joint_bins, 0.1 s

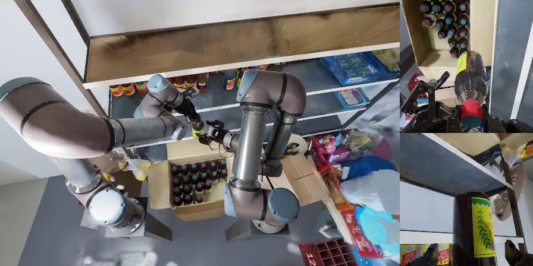R joints 81 -35 148 -252 -36 -34, 433 -24 29, 58 73 -38, -78 62 0, 87. L joints 51 -79 126 -159 -110 41, 440 -3 115, 6 -50 -86, 99 11 0, 28. Camera -144 -10 980, 50 -1 -87, -1 -100 0

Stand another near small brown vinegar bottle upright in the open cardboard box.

119 122 129 131 127 131 255 125 136 133 119 125 138 0
